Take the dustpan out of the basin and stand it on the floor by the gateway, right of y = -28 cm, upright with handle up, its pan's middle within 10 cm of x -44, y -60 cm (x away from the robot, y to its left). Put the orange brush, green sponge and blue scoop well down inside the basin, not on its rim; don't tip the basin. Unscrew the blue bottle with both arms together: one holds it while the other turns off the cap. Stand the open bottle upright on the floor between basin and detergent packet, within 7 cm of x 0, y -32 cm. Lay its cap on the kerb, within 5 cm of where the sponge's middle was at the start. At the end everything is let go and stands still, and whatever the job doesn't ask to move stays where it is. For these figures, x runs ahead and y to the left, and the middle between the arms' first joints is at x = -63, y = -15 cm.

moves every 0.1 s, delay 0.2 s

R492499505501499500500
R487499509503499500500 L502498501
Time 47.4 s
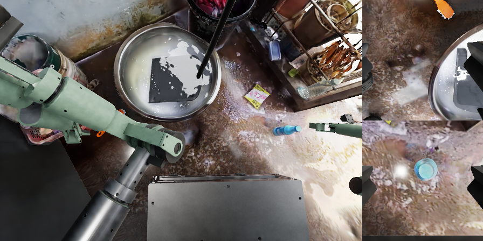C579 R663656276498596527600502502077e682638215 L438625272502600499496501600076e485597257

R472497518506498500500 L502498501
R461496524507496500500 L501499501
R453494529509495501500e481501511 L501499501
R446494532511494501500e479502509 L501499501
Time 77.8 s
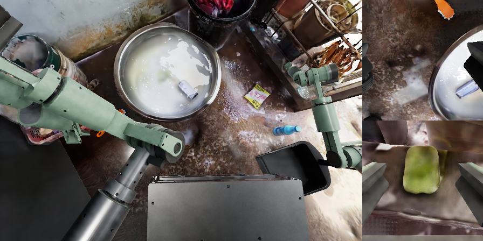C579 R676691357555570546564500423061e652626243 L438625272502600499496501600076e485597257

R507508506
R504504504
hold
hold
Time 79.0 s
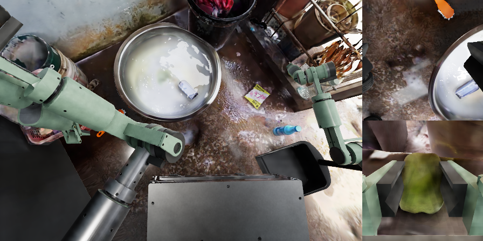C579 R678693359555569547564501423031e652624245 L438625272502600499496501600076e485597257

hold
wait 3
R496493499
R492486497500499501490
R481480496502496501490
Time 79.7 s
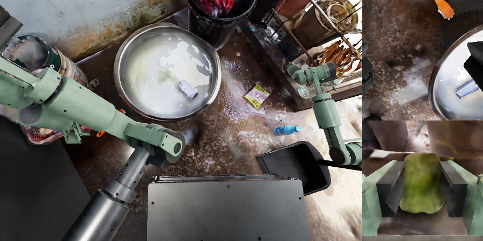C579 R678692359555569546564501423031e652625244 L438625272502600499496501600076e485597257

R471478494504494502490
R455482494506491503490
R445486495508489503490
R438492496509486505490
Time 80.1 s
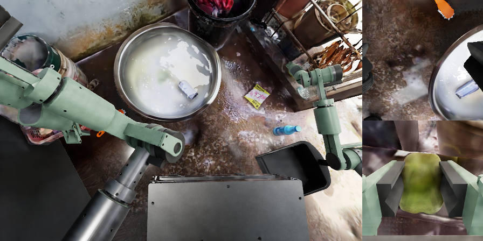C579 R666682357549568555570507429031e652630237 L438625272502600499496501600076e485597257

R436495498510485506490
R435498497508485506490
R435498497507484506490
R435497498505483506490
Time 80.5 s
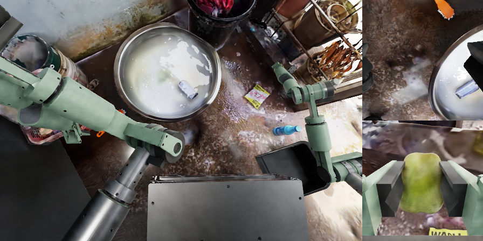C579 R640679356530562572582522447031e650637227 L438625272502600499496501600076e485597257

R435496497503482505490
R435494497500480505490
R435493497498478505490
R436491497496476503490
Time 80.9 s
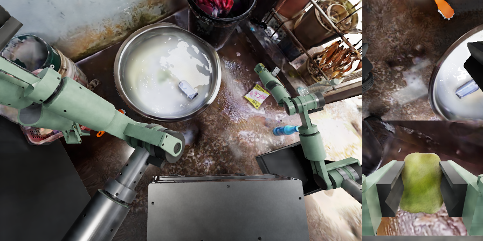C579 R612678354504561579591530472031e649639223 L438625272502600499496501600076e485597257

R437488497495475501490
R438488495493475499490
R437488492492474498490
R438489487493474496490
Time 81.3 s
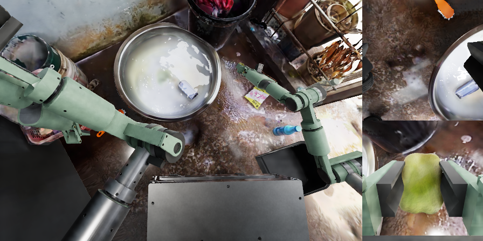C579 R585674352475567570595530505031e650635231 L438625272502600499496501600076e485597257

R439492482494475495490
R442497475495477493490
R443499468496479492490
R449505461497482491490
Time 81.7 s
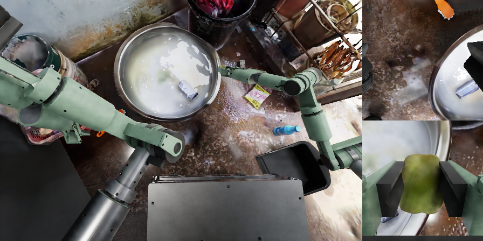C579 R560671344458575551590524538031e644627242 L438625272502600499496501600076e485597257

R453508457499484491490
R460514461500487492490
R465519466501489493490
R468527474501491494490
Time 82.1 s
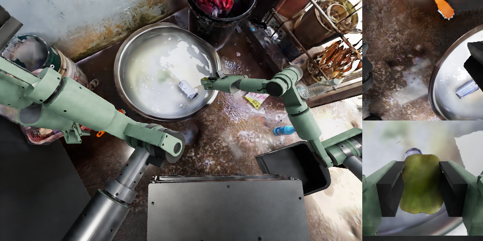C579 R540675327458582539581514557031e633623243 L438625272502600499496501600076e485597257

R470534480501493495490
R472542489501494496490
R473549494500495497490
R478547500500497498490
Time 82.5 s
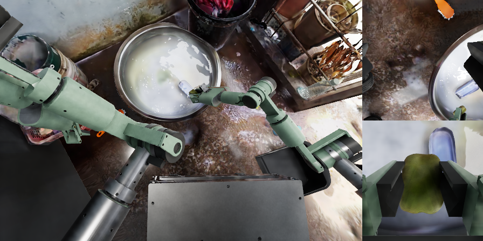C579 R528690318460585536574507566031e622622240 L438625272502600499496501600076e485597257

R481542504
R488529505
R492518504
R495508503
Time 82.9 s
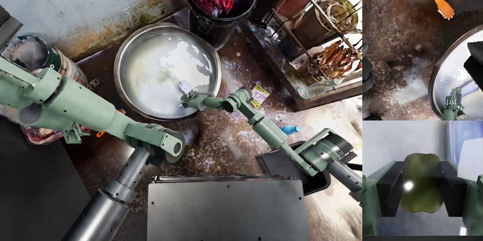C579 R521708319461586534573505569031e611616239 L438625272502600499496501600076e485597257

R497501500
R499499500
hold
hold
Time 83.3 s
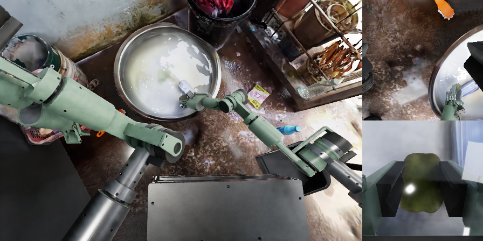C579 R520710320461585535573505569031e607613240 L438625272502600499496501600076e485597257

hold
R499499500500500499523
R500499500500500500523
R500499500500500500521
R500501500500500500508
hold
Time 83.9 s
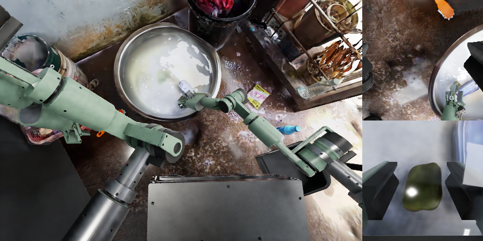C579 R519710320461585535572505569052e606613240 L438625272502600499496501600076e485597257

hold
hold
hold
hold
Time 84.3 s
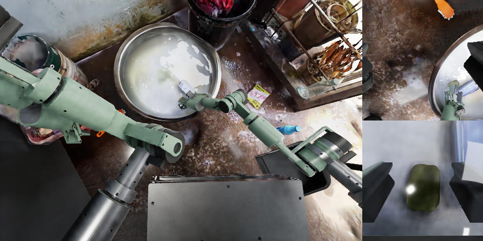C579 R520710319461585535573505569052e608614240 L438625272502600499496501600076e485597257

R502491498
R505483496
R513469494498503499500
R519457491496507499500
R525448495491515501500
R530447498486522502500
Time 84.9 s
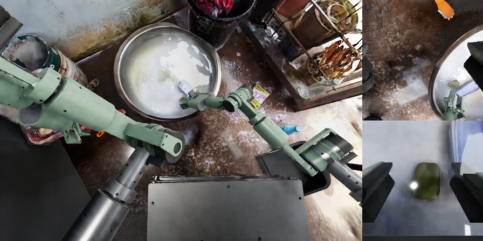C579 R523696317462586534576508564052e614618240 L438625272502600499496501600076e485597257

R530455505484527505500
R528464510483530507500
R529474511484531509500
R530481510485531510500
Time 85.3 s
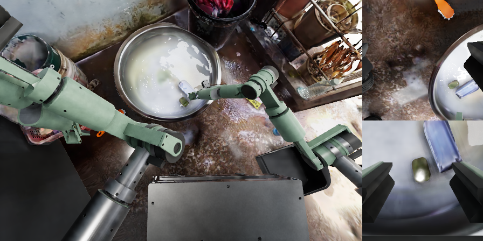C579 R535678318468591526593525526052e620617244 L438625272502600499496501600076e485597257

R536489505486532510500
R541494502487533509500
R549503496488534507500
R553508493488534505500
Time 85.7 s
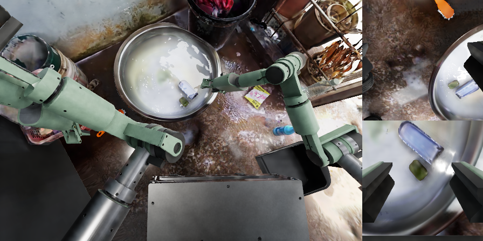C579 R550671321466591522588539473052e625618245 L438625272502600499496501600076e485597257

R558516487487533503500
R560519483487533502500
R562519479487534502500
R561515478488534502500
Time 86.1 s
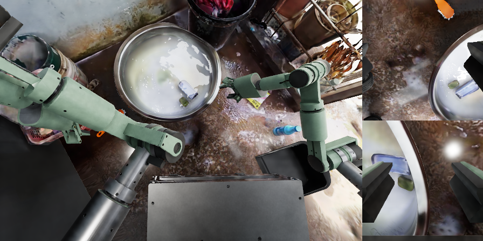C579 R573676317472594520559534427052e633627238 L438625272502600499496501600076e485597257

R560508477490535502500
R560501476492536502500
R558495475493536501500
R557491474493536500500
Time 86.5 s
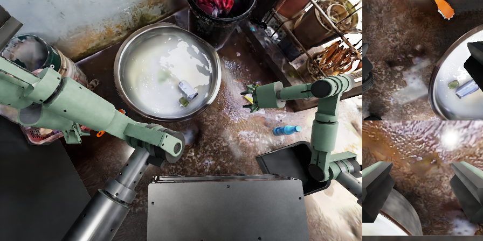C579 R599679308479596519511521403052e640634229 L438625272502600499496501600076e485597257

R556485473493536499500
R555481472494536499500
R554476472494536498500
R554474472493536498500
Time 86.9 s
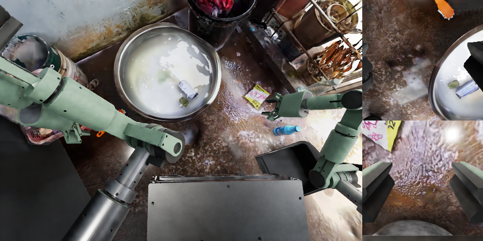C579 R624673297490598518458512410052e643638224 L438625272502600499496501600076e485597257

R553474472493536499500
R553475472493536499500
R550480474493534500500
R547485475494532501500
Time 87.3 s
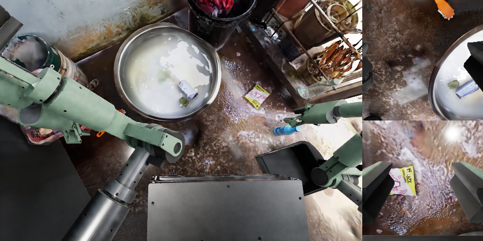C579 R646663284500600509417505444052e646637226 L438625272502600499496501600076e485597257

R537497480495526501500
R529506485496520501500
R517513490498511501500
R509518495499505501500
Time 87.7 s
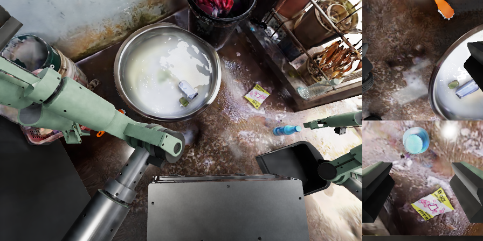C579 R663661276500600502402500480052e650636228 L438625272502600499496501600076e485597257

R503512498
R501504499
hold
hold
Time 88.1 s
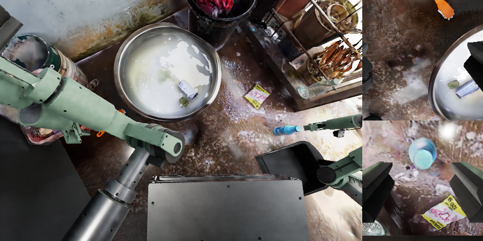C579 R665665275500600500401500485052e650637224 L438625272502600499496501600076e485597257

R499509500
R499519501
R499531501
R499538501
R499534500
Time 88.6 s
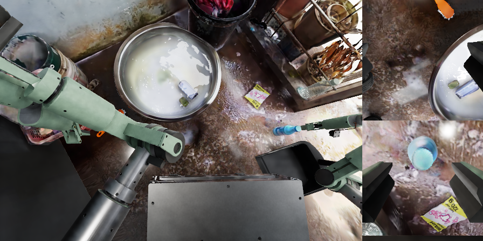C579 R665672276500600501401500485052e648639221 L438625272502600499496501600076e485597257

R499527499
R500520499
R499516499
R500508500
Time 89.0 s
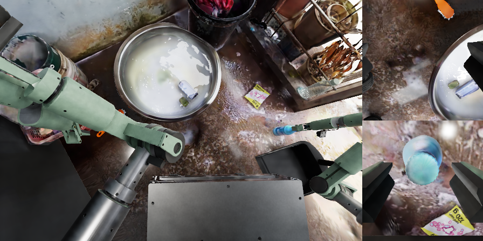C579 R665684276500600501401500485052e646641215 L438625272502600499496501600076e485597257

R500502499
hold
hold
R500500500500500500460
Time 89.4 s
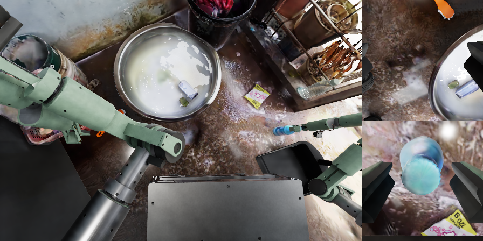C579 R665686276500600500401500485052e645642213 L438625272502600499496501600076e485597257

R500500500500500500460
R500500500500500500460
R500500500500500500473
R500500500500500500473
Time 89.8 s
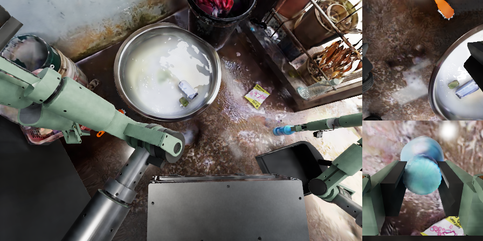C579 R665686276500600501401500485027e645642213 L438625272502600499496501600076e485597257

R500500500500500500473
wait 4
R498492501
R497483502
R490477507500496500490
R483475512500493500490
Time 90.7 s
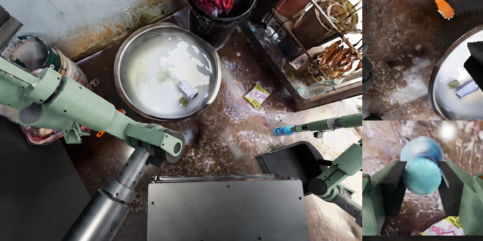C579 R664684275499600500401499486027e644641215 L438625272502600499496501600076e485597257

R471480519500490500490
R462485524500487500490
R455491528501484500490
R453496530501483500490e485488518
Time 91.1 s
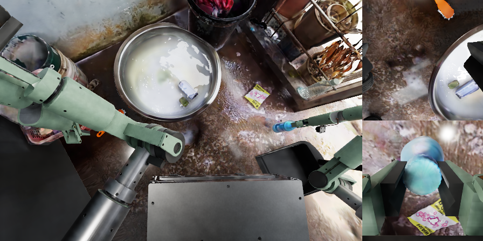C579 R653675283499600500404499472027e641637223 L438625272502600499496501600076e485597257

R452498531500482500490e487487518
R452499531500482500490
R452499531501483500490
R451499530500483500490
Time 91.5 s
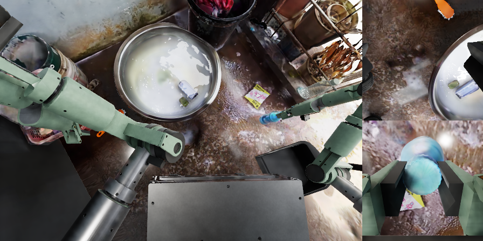C579 R633675295499600500415499448027e634631231 L438625272502600499496501600076e485597257

R451498530500483500490
R451498530501483500490
R452501530501482500490e488475524
R452503530500483500490e490472526
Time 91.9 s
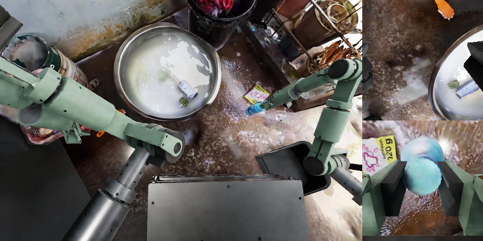C579 R613675307499600500430499428027e626623239 L438625272502600499496501600076e485597257

R461509525500486500490
R468513522501488500490
R478519514500492500490
R486520509500495500490
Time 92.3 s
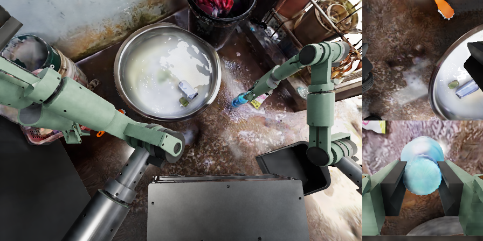C579 R595679317499600500448499415027e622614247 L438625272502600499496501600076e485597257

R493517504
R498513502
R500507501
hold
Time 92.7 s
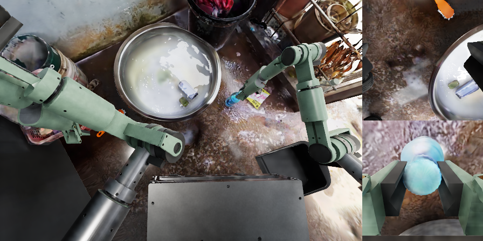C579 R591686320499600500452500412027e620611249 L438625272502600499496501600076e485597257

hold
hold
L500499502e499500501
L498498508499500501500e496499502
L494497516498500502500e493498504
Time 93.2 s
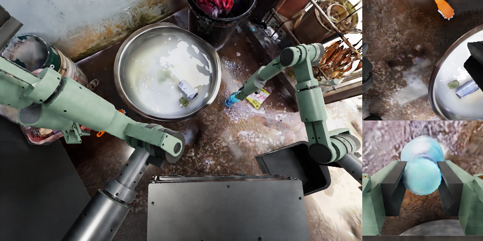C579 R591686320499600500452500412027e620610249 L438625272502600499496501600076e484597258

L492496522497500503500e489497507
L492496527495500503500e485496508
L492498530494500503500e481495509
L493500531493500503500e479495510
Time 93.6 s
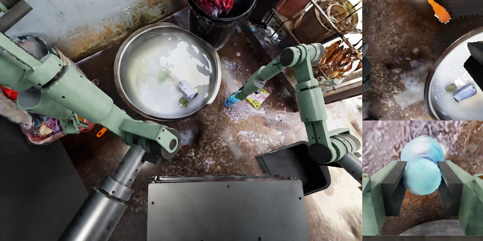C579 R591686320499600500452500412027e620610249 L435624281499600493496507600076e480596260

L494503529491499503500e477495510
L495507525490498503500e476494510
L497511520489498502500e476494509
L499514514488497501500e475493508
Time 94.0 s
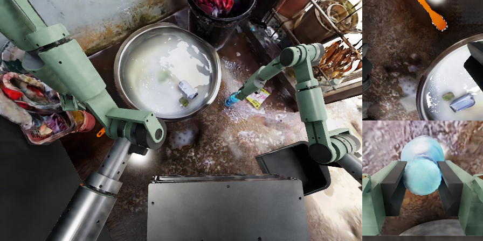C579 R591686320499600500452500412027e620610249 L433625293495598480492519598076e470593264

L499516508486495501500e475493508
L499516502486494501500e475492507
L500516496486494501500e477493506
L500515491486494501500e479494504
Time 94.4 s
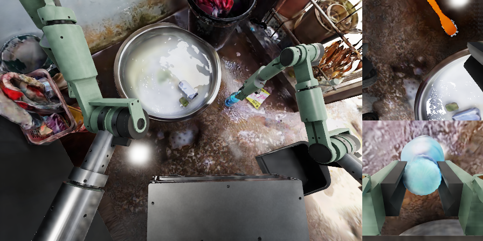C579 R591686320499600500452500412027e620610249 L433632297495592461485538591076e460591267

L500512489488495501500e482495504
L499509489490495501500e485496503
L499507491492496501500e489496502
L500504495495498500500e494497501
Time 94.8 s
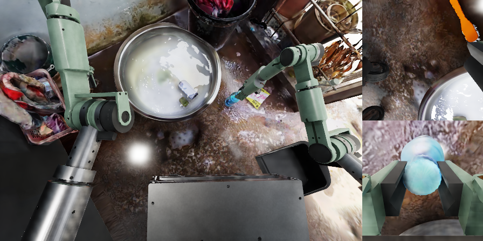C579 R591686320499600500452500412027e620610249 L433637293498583445476553581076e453589268

L501501498e498499500
hold
hold
hold
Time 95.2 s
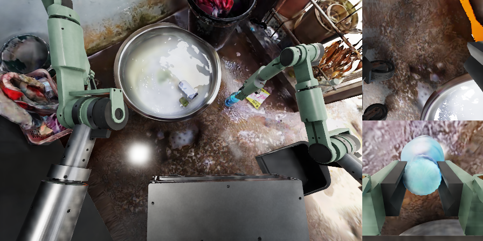C579 R591686320499600500452500412027e620610249 L433638292499581441475557579076e451588269

hold
L500501503501501500500e500500500
L502505509502504501500e500497501
L505511516502507502500e500492502
L508516520502509501500e500487504
L510521521502509501500e500484505
